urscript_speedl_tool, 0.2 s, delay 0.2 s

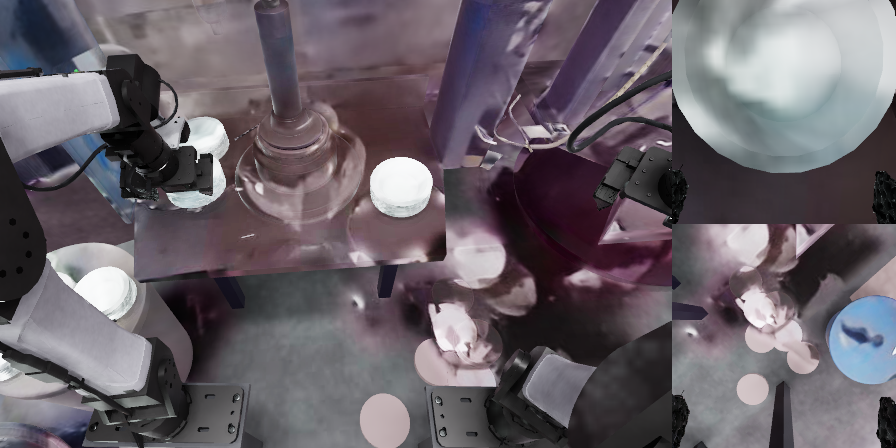R 376 374 271, 22 93 28, 78 0 -62, 94. L -275 484 421, -3 96 28, 99 0 10, 93. Camera 561, -1 81 58, 100 2 0

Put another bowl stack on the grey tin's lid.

speedl(in_tool([0.000, 0.000, 0.000, 0.00, 0.00, 0.00]), a=5) # right
rq_move(0) # right
speedl(in_tool([0.072, 0.001, 0.048, -0.02, -0.04, -0.01]), a=5) # left
rq_move(0) # left
